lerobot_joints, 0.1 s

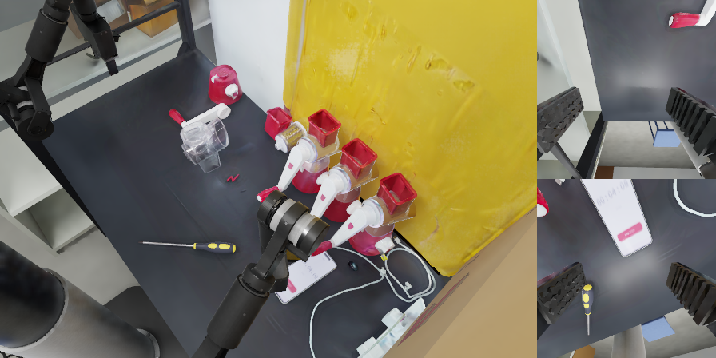R joints -71 84 83 -109 9 126 44, 453 -290 119, 1 -1 -100, -56 -83 0, 80. L joints -117 -96 98 -109 4 140 -6, 472 433 205, -6 2 -100, -3 -100 -2, 80. Camera 253 -499 947, 35 40 -85, 75 -66 1
{"right_j1.pos": -71.3, "right_j2.pos": 84.0, "right_j3.pos": 82.8, "right_j4.pos": -108.7, "right_j5.pos": 9.0, "right_j6.pos": 125.5, "right_j7.pos": 44.2, "right_grip.pos": 100, "left_j1.pos": -116.7, "left_j2.pos": -96.2, "left_j3.pos": 98.0, "left_j4.pos": -109.3, "left_j5.pos": 3.7, "left_j6.pos": 140.0, "left_j7.pos": -5.9, "left_grip.pos": 100}

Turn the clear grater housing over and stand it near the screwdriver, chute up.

{"right_j1.pos": -72.5, "right_j2.pos": 85.9, "right_j3.pos": 84.5, "right_j4.pos": -109.3, "right_j5.pos": 6.5, "right_j6.pos": 126.0, "right_j7.pos": 42.2, "right_grip.pos": 100, "left_j1.pos": -116.7, "left_j2.pos": -96.2, "left_j3.pos": 98.0, "left_j4.pos": -109.3, "left_j5.pos": 3.7, "left_j6.pos": 140.0, "left_j7.pos": -5.9, "left_grip.pos": 100}
